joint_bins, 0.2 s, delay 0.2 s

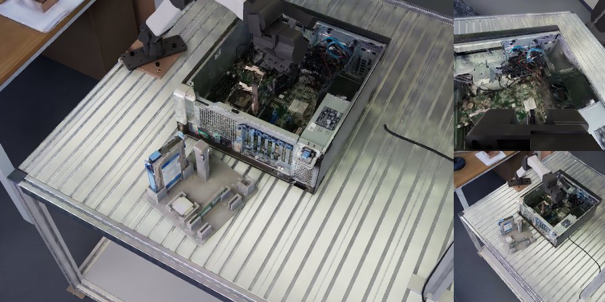R joints 21 125 125 -78 -40 -83, 401 232 174, -8 66 -75, 96 26 12, 12. Camera 1226 -387 1235, -52 27 -81, 47 88 0

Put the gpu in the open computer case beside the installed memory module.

129 141 141 120 128 120 0
